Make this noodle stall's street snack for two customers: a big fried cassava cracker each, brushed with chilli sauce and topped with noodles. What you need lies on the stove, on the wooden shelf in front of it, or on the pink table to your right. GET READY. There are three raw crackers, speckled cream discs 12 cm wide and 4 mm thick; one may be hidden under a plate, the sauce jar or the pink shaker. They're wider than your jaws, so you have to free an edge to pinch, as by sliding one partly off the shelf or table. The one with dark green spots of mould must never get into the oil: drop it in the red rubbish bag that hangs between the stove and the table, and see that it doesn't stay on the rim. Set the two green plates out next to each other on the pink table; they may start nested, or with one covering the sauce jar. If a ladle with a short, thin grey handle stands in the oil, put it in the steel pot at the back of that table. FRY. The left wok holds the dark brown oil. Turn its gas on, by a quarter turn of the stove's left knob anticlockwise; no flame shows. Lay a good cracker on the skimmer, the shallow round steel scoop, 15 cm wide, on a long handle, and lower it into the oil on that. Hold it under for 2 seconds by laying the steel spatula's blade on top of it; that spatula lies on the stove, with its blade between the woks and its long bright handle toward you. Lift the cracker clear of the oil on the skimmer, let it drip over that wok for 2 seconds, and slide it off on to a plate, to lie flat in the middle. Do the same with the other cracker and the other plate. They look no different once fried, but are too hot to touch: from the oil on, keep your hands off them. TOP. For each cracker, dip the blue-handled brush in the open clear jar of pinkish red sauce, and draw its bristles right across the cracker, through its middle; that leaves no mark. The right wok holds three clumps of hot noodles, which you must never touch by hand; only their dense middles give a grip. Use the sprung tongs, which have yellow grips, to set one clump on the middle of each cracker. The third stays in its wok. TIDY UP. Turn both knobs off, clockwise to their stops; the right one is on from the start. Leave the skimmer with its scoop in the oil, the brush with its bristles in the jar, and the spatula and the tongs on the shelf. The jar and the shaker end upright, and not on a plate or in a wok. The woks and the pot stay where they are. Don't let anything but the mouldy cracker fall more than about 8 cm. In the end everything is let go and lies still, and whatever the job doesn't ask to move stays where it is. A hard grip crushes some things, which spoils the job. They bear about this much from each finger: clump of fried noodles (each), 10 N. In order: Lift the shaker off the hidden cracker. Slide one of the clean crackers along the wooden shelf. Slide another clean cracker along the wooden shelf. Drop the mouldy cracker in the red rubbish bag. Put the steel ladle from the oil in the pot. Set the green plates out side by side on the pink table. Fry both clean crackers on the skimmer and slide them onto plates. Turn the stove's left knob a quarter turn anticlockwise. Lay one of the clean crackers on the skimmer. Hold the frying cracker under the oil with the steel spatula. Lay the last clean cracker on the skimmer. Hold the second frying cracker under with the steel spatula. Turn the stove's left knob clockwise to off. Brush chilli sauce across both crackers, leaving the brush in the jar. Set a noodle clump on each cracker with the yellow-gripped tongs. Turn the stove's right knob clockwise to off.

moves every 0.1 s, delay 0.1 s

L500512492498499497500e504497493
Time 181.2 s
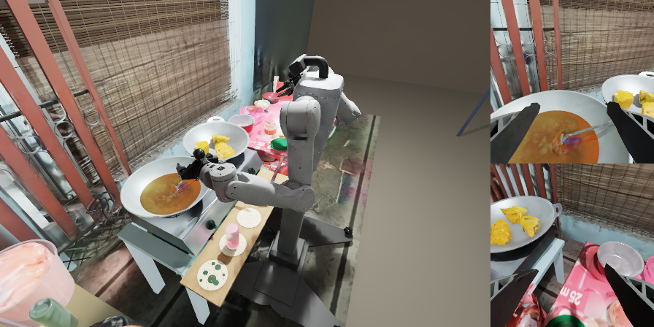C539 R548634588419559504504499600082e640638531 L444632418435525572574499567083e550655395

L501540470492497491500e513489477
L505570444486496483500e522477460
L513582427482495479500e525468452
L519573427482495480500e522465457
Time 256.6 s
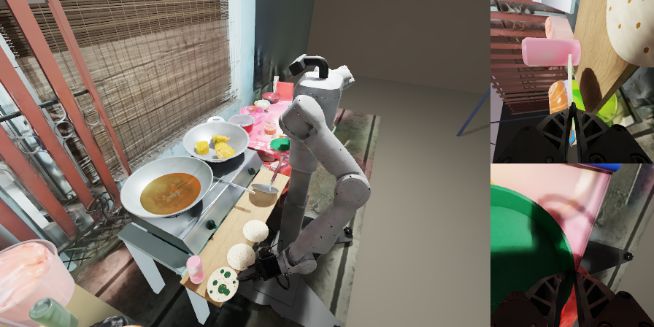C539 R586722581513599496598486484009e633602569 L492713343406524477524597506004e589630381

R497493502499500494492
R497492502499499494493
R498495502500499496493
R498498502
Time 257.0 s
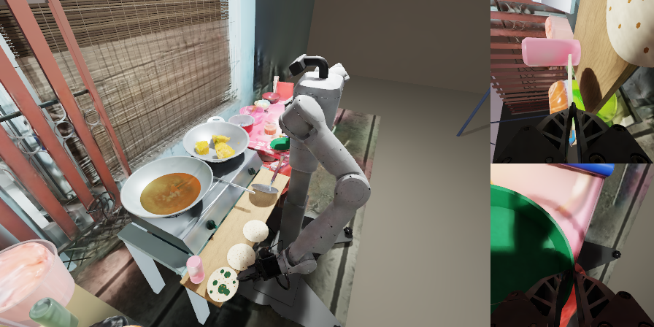C539 R586720581522597495596478485009e628601574 L492713343406524477524597506004e589630381

hold
hold
hold
R499500501501501505493
R499500501502501510493
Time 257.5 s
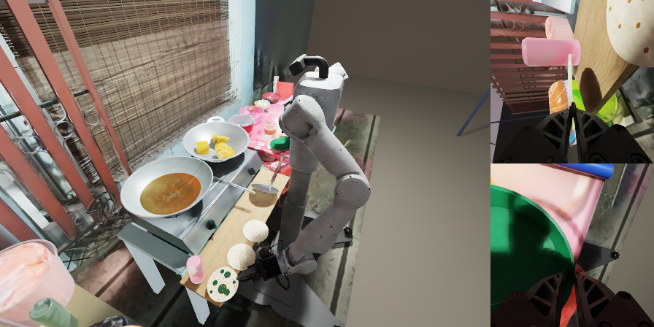C539 R586720581521598496596478485008e628601573 L492713343406524477524597506004e589630381

R500499499502501515493
R499498500503501517494
R501498500503501517495
R501498501503501517500
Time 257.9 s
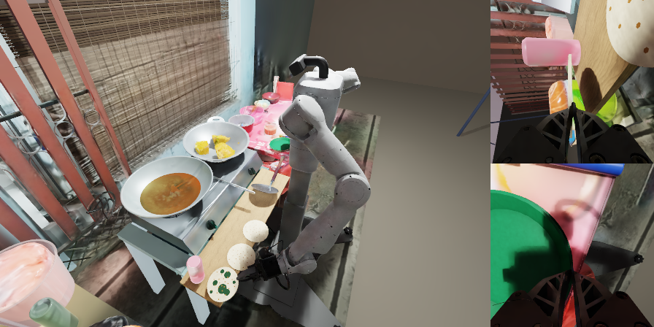C539 R585720581500600499599500484005e642603560 L492713343406524477524597506004e589630381

R501498501503501517500
R501498501503501516497
R502498501503501516497
R503498502503501516498
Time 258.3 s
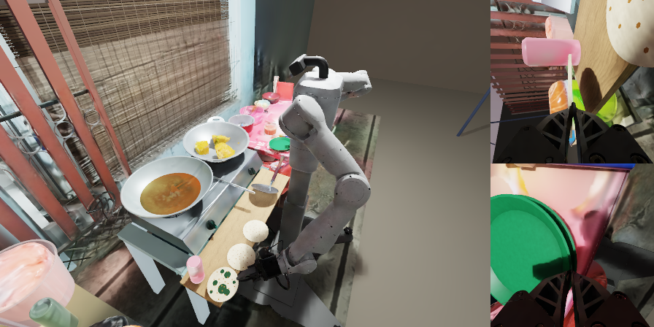C539 R584719581475597502596525485003e651602547 L492713343406524477524597506004e589630381

R504497502503501516498
R503496502503501517498
R504495500503501516498
R504493500503501516498
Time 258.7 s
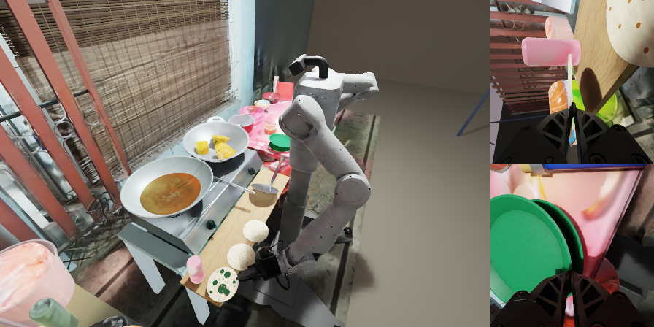C539 R584717581452587506586549486003e655602538 L492713343406524477524597506004e589630381

R503493500503501514498
R504494501502501512498
R502497501501501507498
R502500501
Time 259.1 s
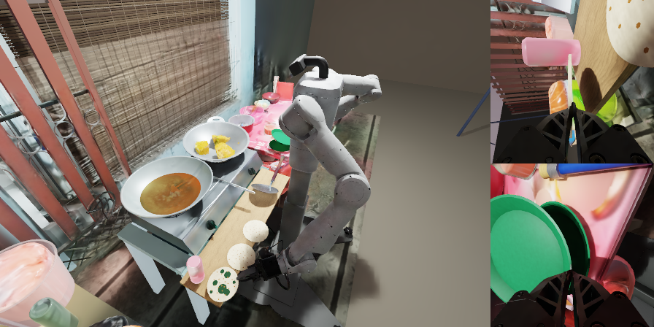C539 R585714581436576509575565487003e657603532 L492713343406524477524597506004e589630381

hold
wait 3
R495500504499499497498
R490501507499499493498
R484500509499498493498
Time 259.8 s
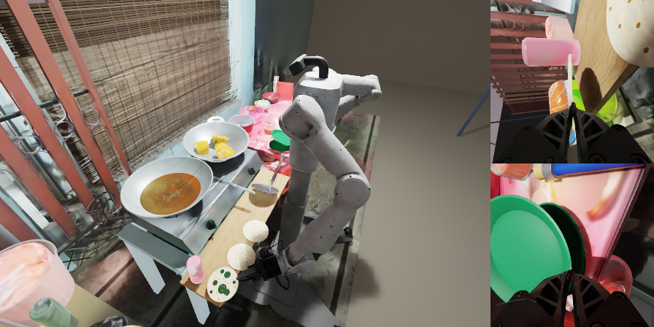C539 R585715582439579509577562486003e656604533 L492713343406524477524597506004e589630381

R484500507498498493498
R485500508499499493498
R485500508499498493498
R487500507499498494498
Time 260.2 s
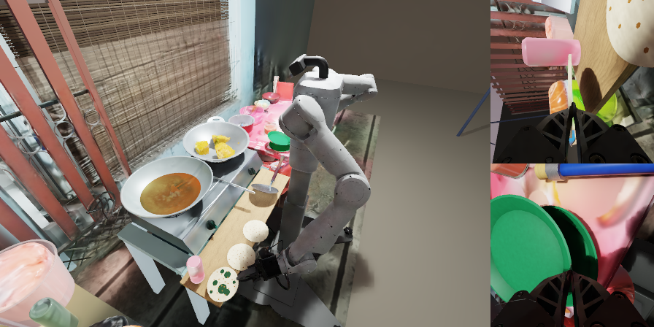C539 R580716584448585506584552486003e654604540 L492713343406524477524597506004e589630381

R487500508499499495498
R487501508499499494498
R485501508499498494498
R487500506499498495498
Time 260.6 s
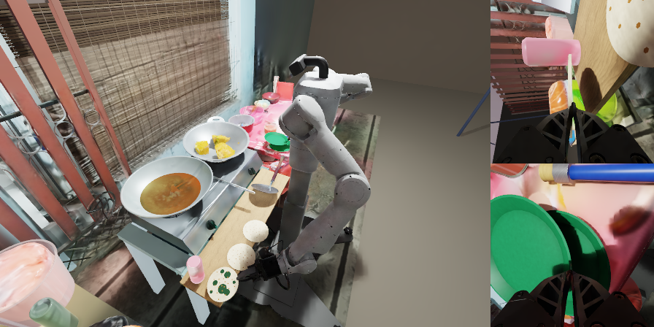C539 R575717587456590504589544487003e651605547 L492713343406524477524597506004e589630381

R488500506499498497498
R488501507499498498498
R487501508
R487501508500498498498
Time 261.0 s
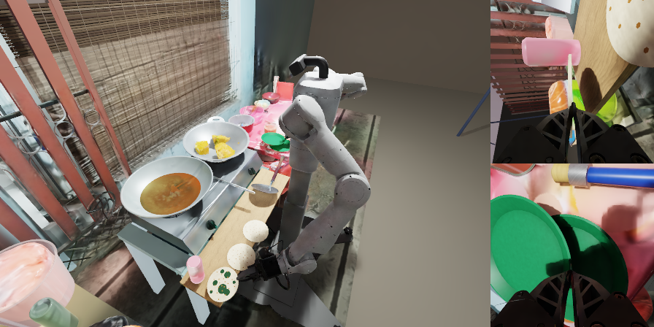C539 R570717590460592501591540488003e647606553 L492713343406524477524597506004e589630381

R491501506
R490500506500498499498
R490501507
R487501509500498499498
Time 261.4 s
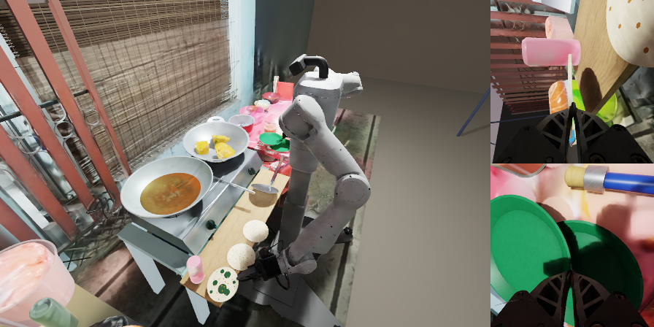C539 R566717592462592500592538490003e643607557 L492713343406524477524597506004e589630381

R488501509499498498498
R490501507
R489501507500498499498
R489501507
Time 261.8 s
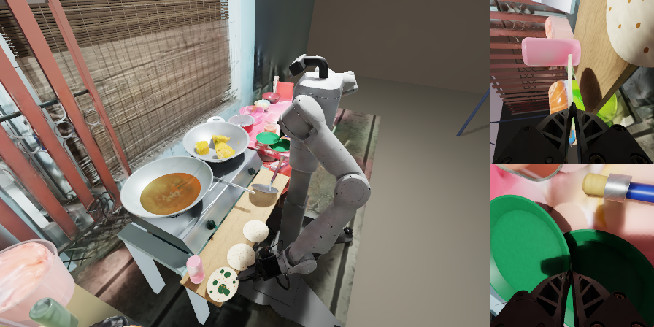C539 R561718595464593499593536492003e639607563 L492713343406524477524597506004e589630381

R487500509500498499498
R488501508
R490500507500498499498
R490501507
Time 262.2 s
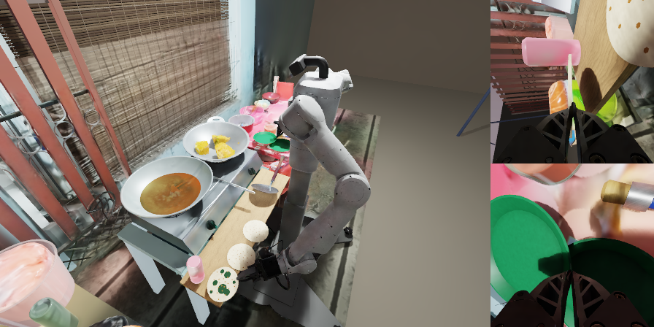C539 R556718598465594498593535494003e634607568 L492713343406524477524597506004e589630381

R489501508500498499498
R487500509500498499498
R487500509500498499498
R490500507
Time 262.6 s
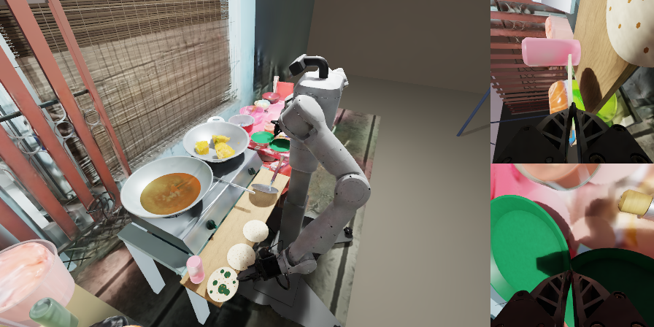C539 R552718600466594497594534496003e628606572 L492713343406524477524597506004e589630381

R490501507500498499498
R489502508
R487502510500498499498
R486502509500498499498
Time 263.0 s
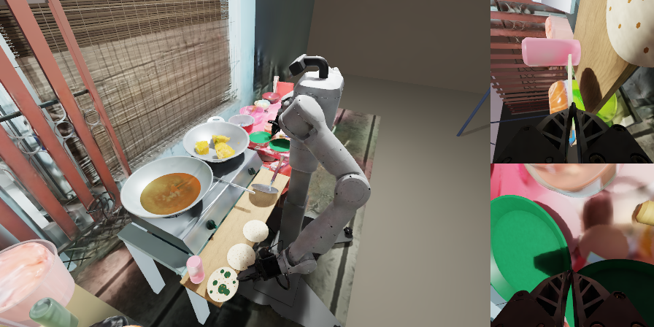C539 R548719603468595496595532499003e623607575 L492713343406524477524597506004e589630381

R488501507
R492505505
R496511503
R497514501
